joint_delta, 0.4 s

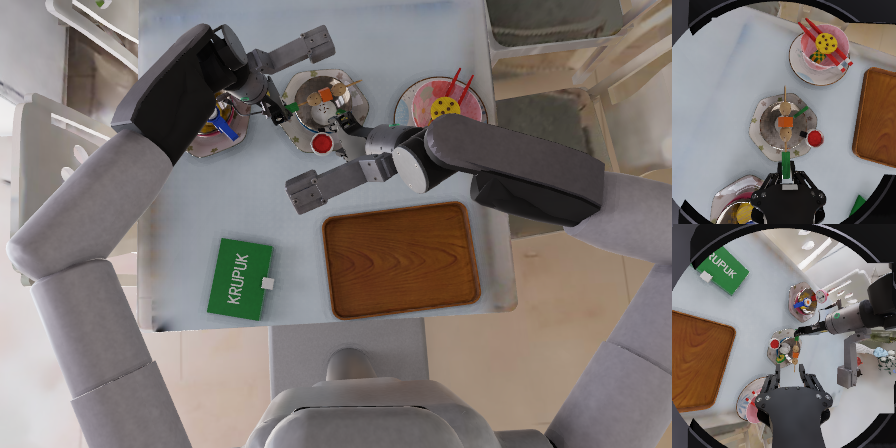R joints 95 38 -89 -109 17 41 53, 449 8 278, 39 37 -84, 80 33 51, 35. L joints -94 21 119 -56 -60 36 -49, 569 104 122, 10 -27 -96, -94 -34 0, 15. Camera 201 25 1012, 15 -1 -99, -6 -100 0

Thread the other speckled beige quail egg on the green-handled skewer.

R500500500500500500500501 L519488502523502489505485
